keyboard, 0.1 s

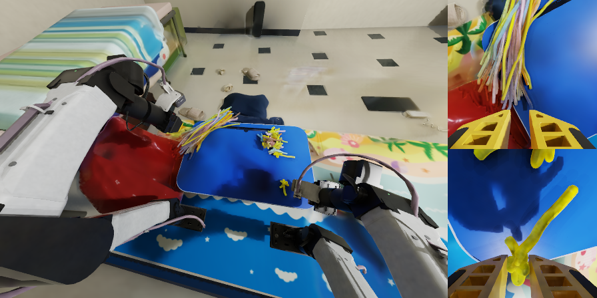R 287 524 58, 2 98 19, 31 -18 93, 16. L -203 352 288, 25 91 34, 82 0 -58, 15. Camera 562, -8 89 45, 100 8 0

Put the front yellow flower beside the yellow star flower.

R> f1 x4 L> x1
